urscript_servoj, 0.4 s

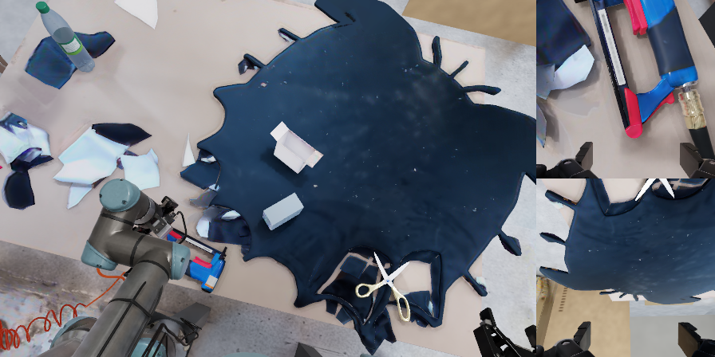R joints 11 -150 127 -85 -35 -68, 373 -370 417, 84 -1 -54, 1 100 0, 87. L joints 94 -97 137 -128 -94 -63, 328 444 61, -3 -8 -100, -93 37 0, 88. Camera 274 149 1055, 30 4 -95, 34 -94 7
servoj([0.1950, -2.6101, 2.2100, -1.4870, -0.6062, -1.1915]) # right
rq_move(1) # right
servoj([1.6493, -1.6887, 2.3936, -2.2358, -1.6457, -1.1049]) # left
rq_move(0) # left

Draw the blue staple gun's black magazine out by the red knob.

servoj([1.6535, -1.6920, 2.4007, -2.2391, -1.6509, -1.1142]) # left
